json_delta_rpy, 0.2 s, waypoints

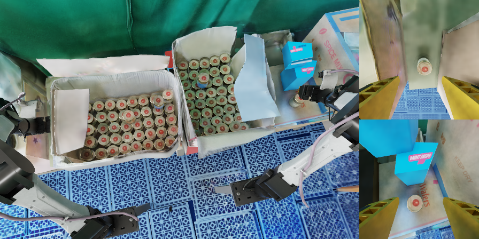R 335 -644 162, 66 -19 -73, -25 -97 2, 78. L 418 494 164, 29 0 -96, -5 -100 -2, 78. Camera 52 10 992, 31 -7 -95, -22 -98 0

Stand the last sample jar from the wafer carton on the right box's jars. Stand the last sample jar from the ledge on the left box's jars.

{"right": {"position": {"x": 1.8, "y": 11.2, "z": -6.2}, "rotation": {"roll": 1.9, "pitch": -0.2, "yaw": 1.0}, "grip": 0.84}, "left": {"position": {"x": 3.6, "y": -8.9, "z": -10.7}, "rotation": {"roll": -1.5, "pitch": 0.0, "yaw": -1.0}, "grip": 0.84}}
